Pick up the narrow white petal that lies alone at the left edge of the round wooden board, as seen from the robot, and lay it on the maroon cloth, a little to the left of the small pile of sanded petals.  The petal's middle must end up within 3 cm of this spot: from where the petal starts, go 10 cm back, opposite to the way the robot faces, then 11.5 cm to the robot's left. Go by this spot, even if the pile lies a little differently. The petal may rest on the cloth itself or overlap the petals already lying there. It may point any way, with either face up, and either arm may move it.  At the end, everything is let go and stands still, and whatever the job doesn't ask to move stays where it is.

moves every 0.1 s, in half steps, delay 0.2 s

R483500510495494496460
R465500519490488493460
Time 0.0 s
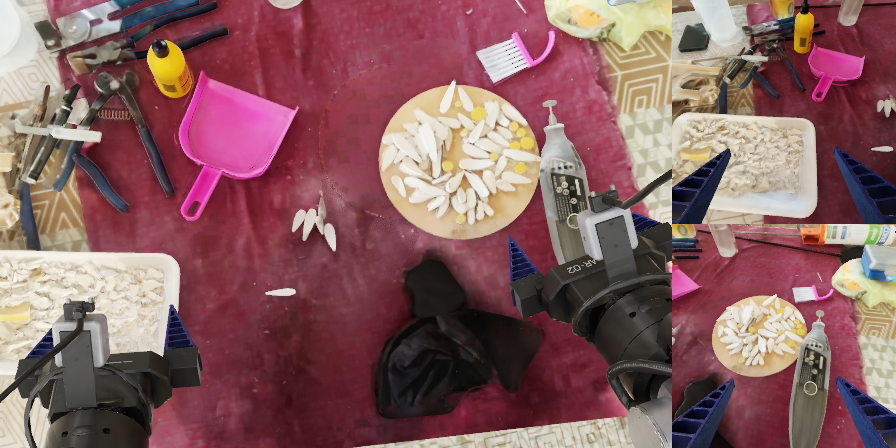C578 R557737300472561574593499536104e595689188 L445735276492560579600503508103e463690157

R447496530488484490460e520526595
R438500534484482489460e520524616
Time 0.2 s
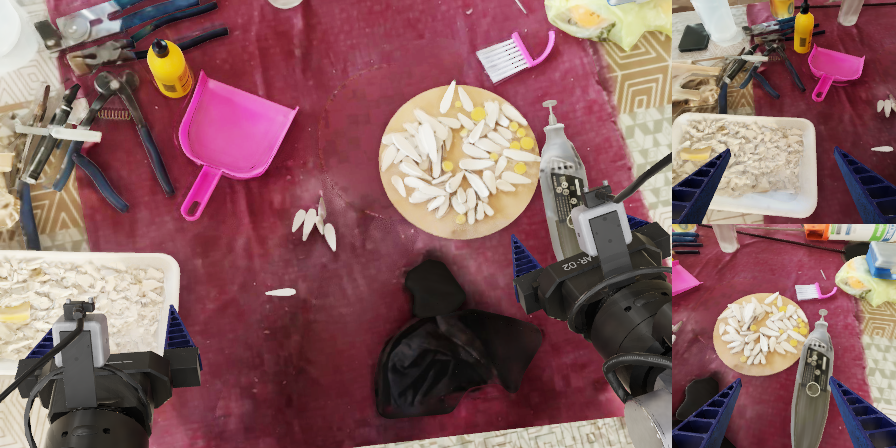C578 R555737301471564571592498539080e596691192 L445735276492560579600503508103e463690157

R448498529490484491465
R447500526490484493482
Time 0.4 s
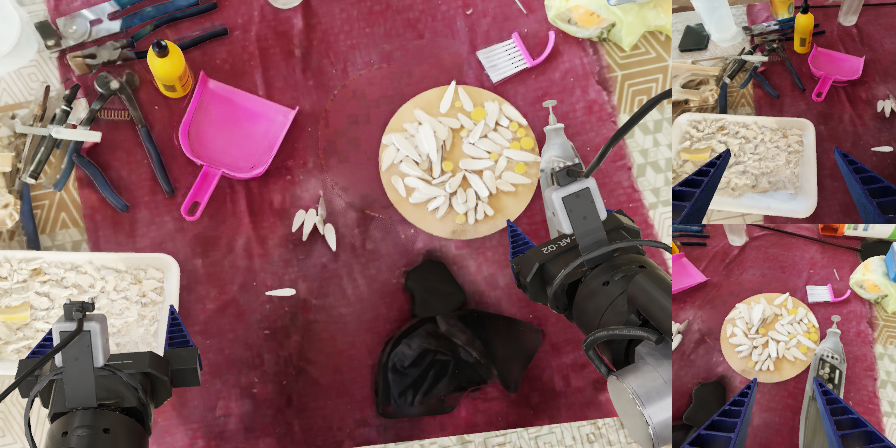C578 R550737304470569566590497544049e597693201 L445735276492560579600503508103e463690157

R439508522482480489495
R446502522488484490500e491500595
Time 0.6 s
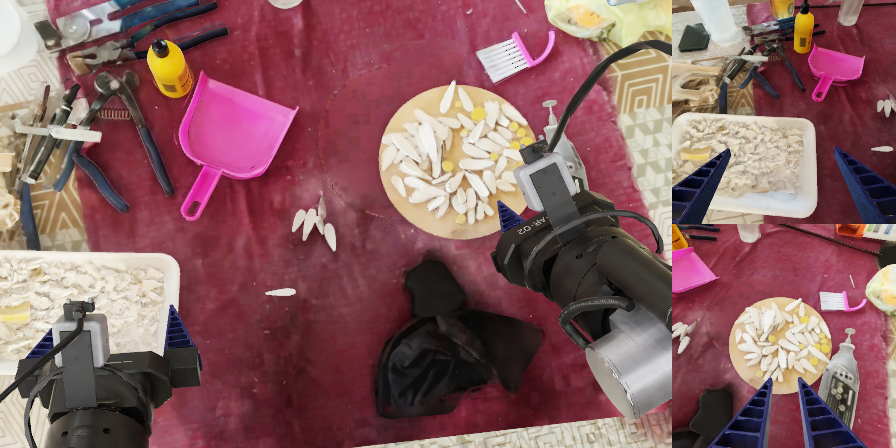C578 R544737307468572561587496549025e596695211 L445735276492560579600503508103e463690157

R446506522488484492500e490494591
R440516520484480489500
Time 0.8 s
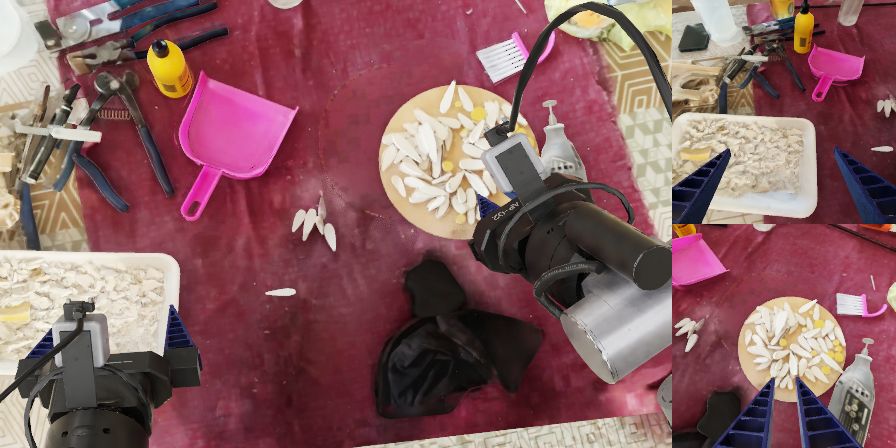C578 R538738309467577555583496555023e594696221 L445735276492560579600503508103e463690157

R450510521488486490500
R452518513488486490500
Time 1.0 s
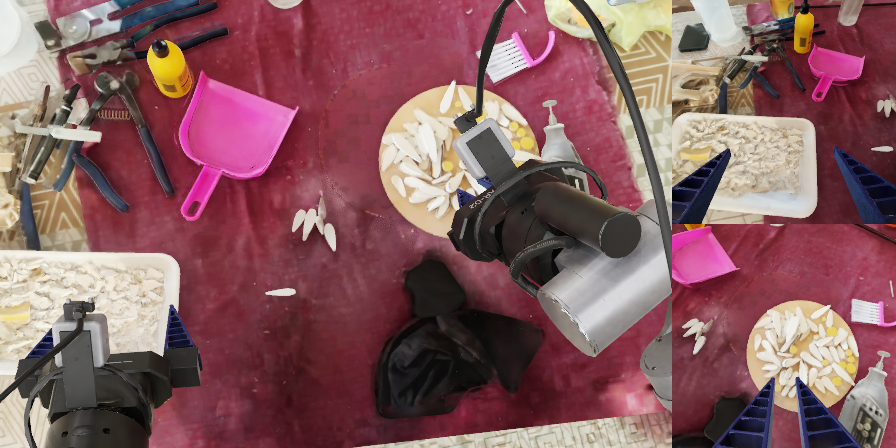C578 R533739311467581549580497560023e593696230 L445735276492560579600503508103e463690157

R452526513486484490500e473480571
R455524512488486492500e476476568
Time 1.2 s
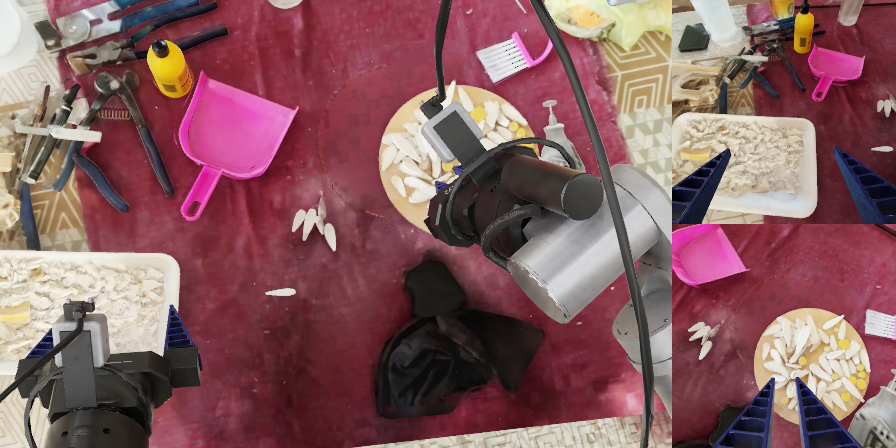C578 R528740313467584544576496564023e589695238 L445735276492560579600503508103e463690157

R478516510493492494500
R484518506493492494500
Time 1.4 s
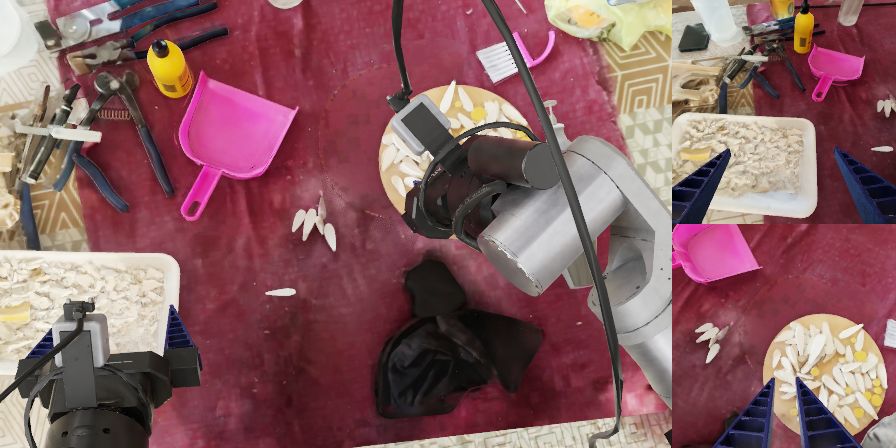C578 R523743314467587537573498569023e586693244 L445735276492560579600503508103e463690157

R484522504493492496500
R487522502493494496500
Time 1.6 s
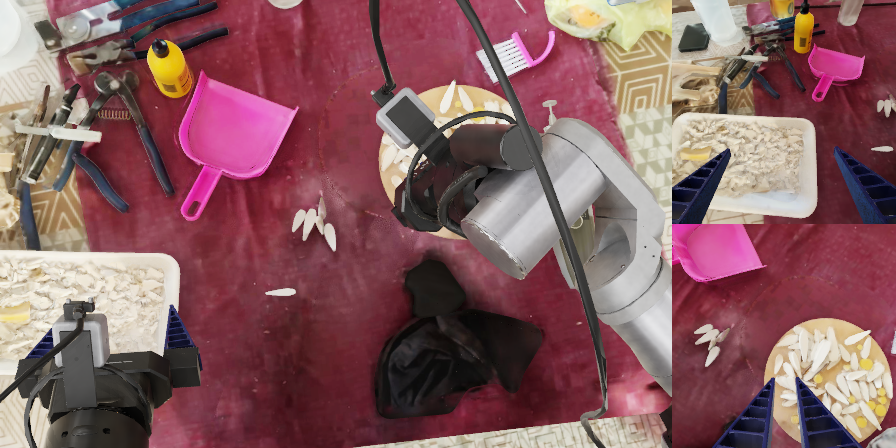C578 R521744315468588534570498571023e584692248 L445735276492560579600503508103e463690157

R491518502495494496500e499486525
R489514501497494497500e502486523
